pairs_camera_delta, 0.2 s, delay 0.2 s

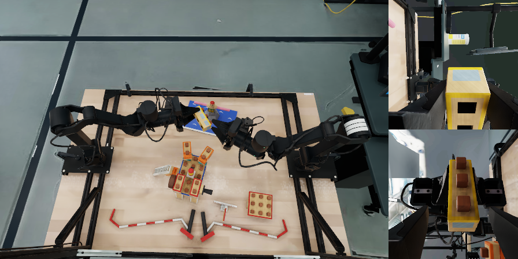R 78 -12 880, -84 -48 23, 1 41 91, 54. L 9 -67 908, 98 -20 9, 0 -42 -91, 31. Camera 1034, 0 -42 -91

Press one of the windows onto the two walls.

R: position x=-1 y=-1 z=+1 rotation rx=+0.0 ry=+0.0 rz=+0.0 grip=-1 | L: position x=+1 y=+3 z=-2 rotation rx=+0.2 ry=+0.9 rz=+0.6 grip=-31
